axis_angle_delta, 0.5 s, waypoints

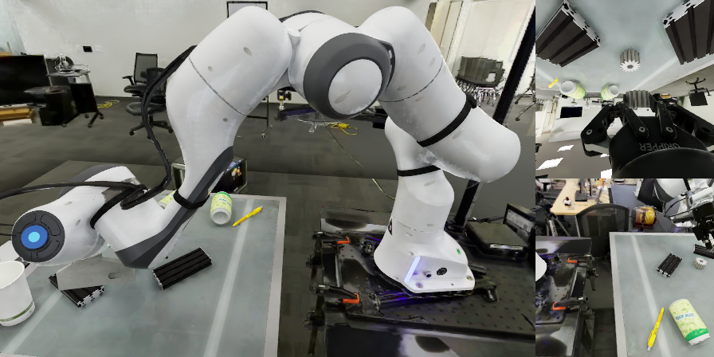R 709 57 114, 26 -75 -60, 95 30 3, 51. Camera 287 593 573, 9 -88 -47, -99 -11 1

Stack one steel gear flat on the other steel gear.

position: 0.6 0.3 -2.7; rotation: -0.63 -0.21 -0.74 3.2; gripper: 1.0
